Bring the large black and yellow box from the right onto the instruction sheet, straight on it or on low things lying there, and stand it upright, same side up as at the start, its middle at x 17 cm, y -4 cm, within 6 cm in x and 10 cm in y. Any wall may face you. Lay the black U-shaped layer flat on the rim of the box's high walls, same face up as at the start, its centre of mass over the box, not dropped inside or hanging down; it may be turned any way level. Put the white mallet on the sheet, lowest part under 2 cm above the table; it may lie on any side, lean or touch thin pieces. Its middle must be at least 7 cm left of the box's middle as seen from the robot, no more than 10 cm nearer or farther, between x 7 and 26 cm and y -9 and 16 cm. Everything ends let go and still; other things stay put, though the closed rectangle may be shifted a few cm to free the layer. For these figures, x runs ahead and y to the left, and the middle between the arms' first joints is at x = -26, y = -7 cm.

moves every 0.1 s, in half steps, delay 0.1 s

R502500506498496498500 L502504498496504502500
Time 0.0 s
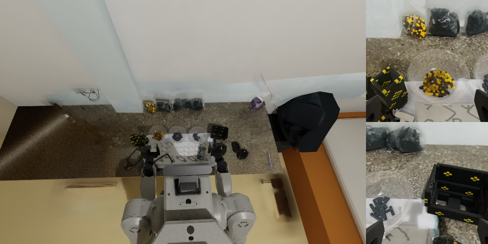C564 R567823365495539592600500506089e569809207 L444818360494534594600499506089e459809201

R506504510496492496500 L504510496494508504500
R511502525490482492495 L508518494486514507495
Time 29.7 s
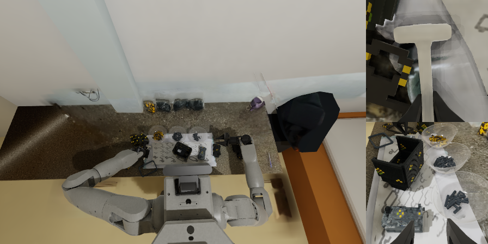C564 R567819368409541512513500599031e620803253 L427863354509597524596499471011e361751273

L499454486
L496478502
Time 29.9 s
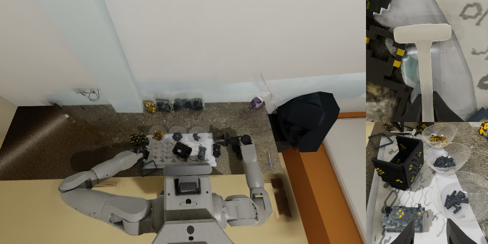C564 R567819368409541512513500599031e620803253 L428858351509597525596499471011e360749271

L494492506
L500494504
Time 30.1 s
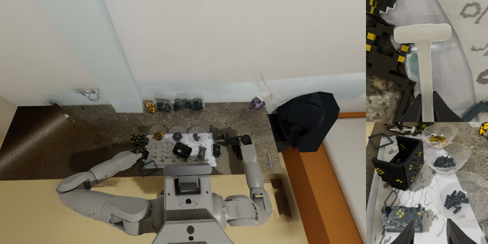C564 R567819368409541512513500599031e620803253 L427858352508597525596499471011e359748271

L500494504
L500494504
L500494504
L500494504
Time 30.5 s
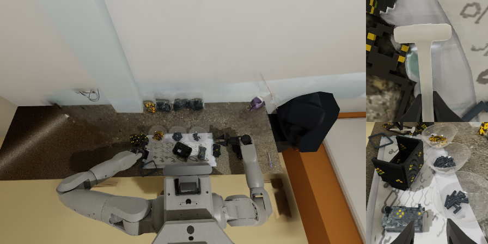C564 R567819368409541512513500599031e620803253 L427858352509597525596499471011e359748271

L500498504
hold
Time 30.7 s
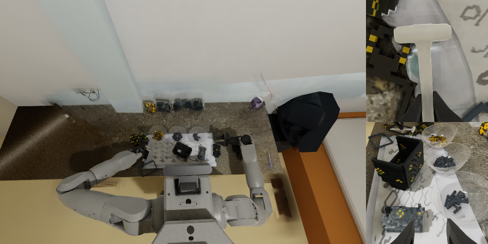C564 R567819368409541512513500599031e620803253 L427857352508596525596499471011e359748271

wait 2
L508500500500504500490
L518500501500510500490
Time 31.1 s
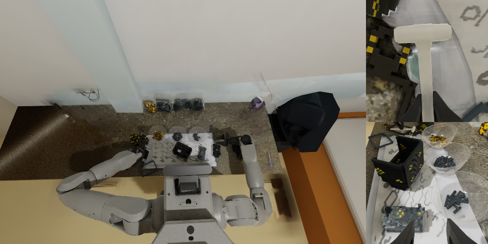C564 R567819368409541512513500599031e620803253 L427857352508597525596499471011e359748271

L540500506500522502490
L558502509500530500490
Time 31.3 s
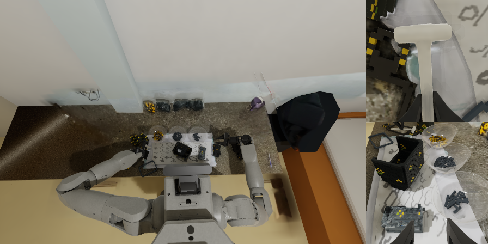C564 R567819368409541512513500599031e620803253 L428857353508597524594501465011e360749272

L574504509500536498490
L574504507500538500490
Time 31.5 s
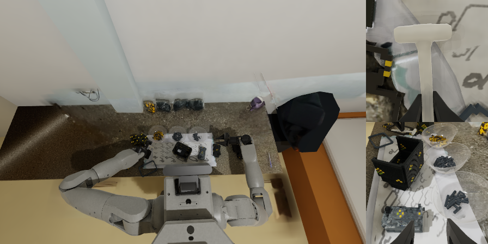C564 R567819368409541512513500599031e620803253 L436857353512597523588500453011e362751276

L572504509502536500490
L570504511502534500490
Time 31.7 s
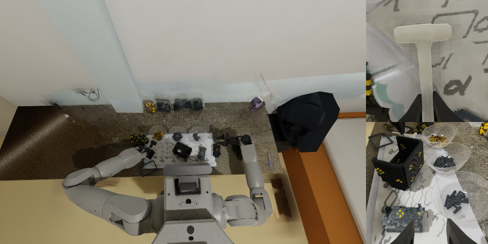C564 R567819368409541512513500599031e620803253 L443858354515597521581500442011e364752279

L542504508500520500490
L534510510500510500490e517524515
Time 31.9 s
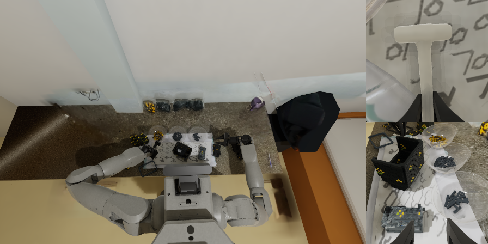C564 R567819368409541512513500599031e620803253 L449858355517596520576500435011e365754282

L532518509500508500490e519528513
L530526503500508500490
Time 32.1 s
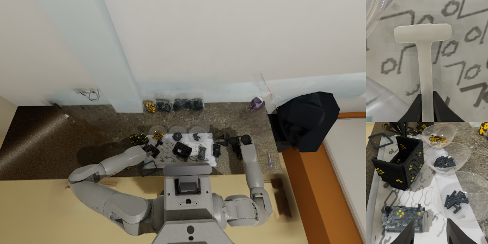C564 R567819368409541512513500599031e620803253 L450858358517596522575502433011e367756284

L528524491496506500490
L520520495
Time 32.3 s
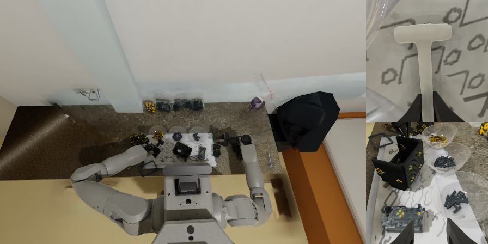C564 R567819368409541512513500599031e620803253 L453860357517596520573501432011e369758285

L514520499
L510520500
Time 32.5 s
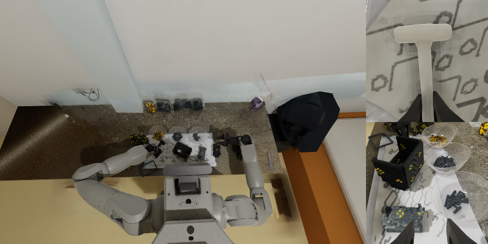C564 R567819368409541512513500599031e620803253 L454861358517597519573501431011e370759286

L510518498
L510518498
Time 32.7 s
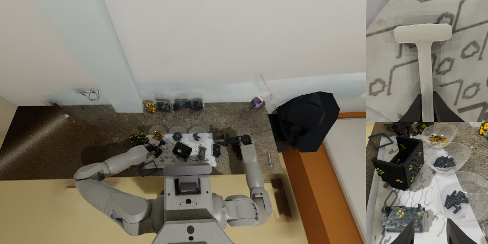C564 R567819368409541512513500599031e620803253 L455863358517597519573501431011e370760287

L508516496
L506516496
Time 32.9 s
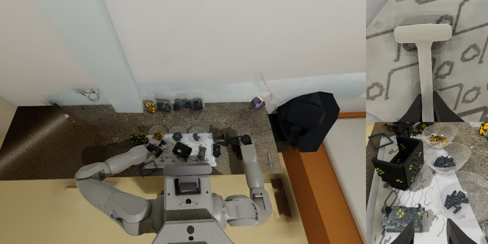C564 R567819368409541512513500599031e620803253 L455864358517597519573501432011e371760288

L506518494
L504514496
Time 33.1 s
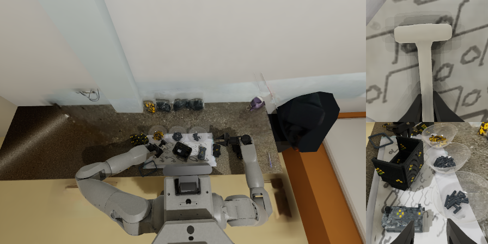C564 R567819368409541512513500599031e620803253 L456865358517597519573501432011e371761288

L504510494
L502506494
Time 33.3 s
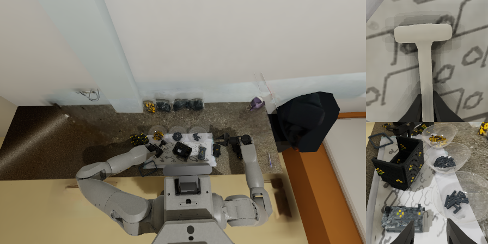C564 R567819368409541512513500599031e620803253 L456865358517597519573501432011e372761288

L502506496
L502506496
L502504496
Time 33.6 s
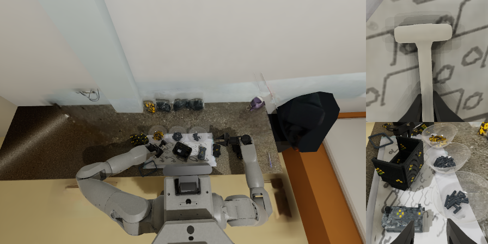C564 R567819368409541512513500599031e620803253 L456865358517597519573501431011e372761288

L502502496
L500502496
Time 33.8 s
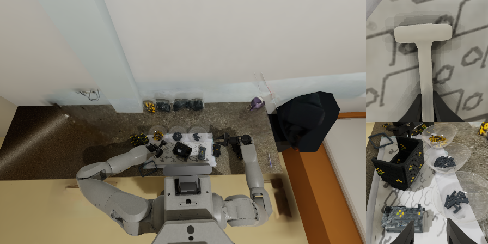C564 R567819368409541512513500599031e620803253 L456865358517597519573501431011e372761288

hold
L500502498500500500517
L500502498500500500517
L500502498500500500514
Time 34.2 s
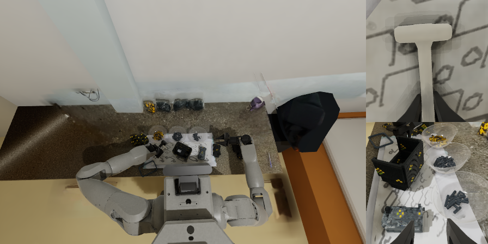C564 R567819368409541512513500599031e620803253 L456866357517597519573501431023e372761288

hold
L500496504
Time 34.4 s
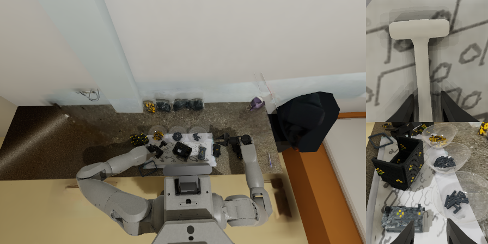C564 R567819368409541512513500599031e620803253 L456866357517597519573500431025e372762288

L500496504
L500498504
L496484500
L494470496
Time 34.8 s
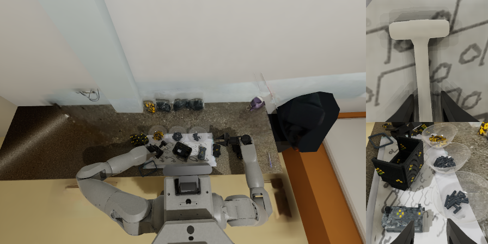C564 R567819368409541512513500599031e620803253 L456866357517597519573501431025e372761288

L484440489500500496508
L464418488502500496508
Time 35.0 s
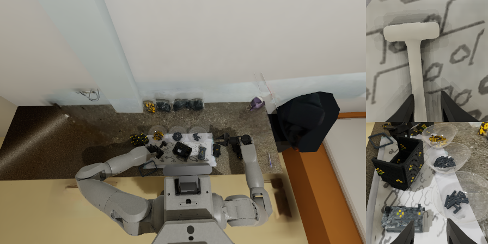C564 R567819368409541512513500599031e620803253 L457862355519596519572499431028e369759286

L446400490506498494519
L437394487510498494516
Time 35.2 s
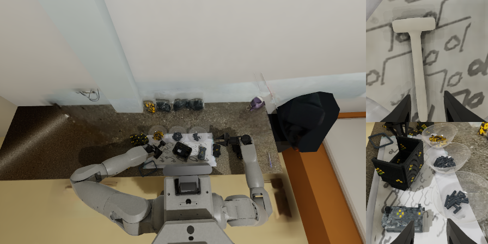C564 R567819368409541512513500599031e620803253 L453852354521596521572499431038e365753281

L447414486508498494516
L456434488506498496509
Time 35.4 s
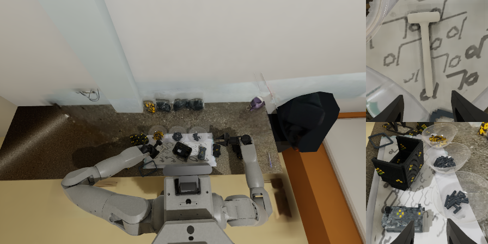C564 R567819368409541512513500599031e620803253 L448843352523595523572499431049e360747276

L476464495502500498505
L492484500
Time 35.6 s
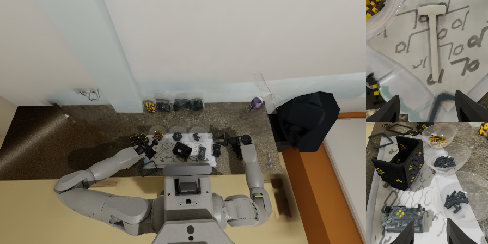C564 R567819368409541512513500599031e620803253 L444839351523594524573500431052e358744272

L502496502
hold
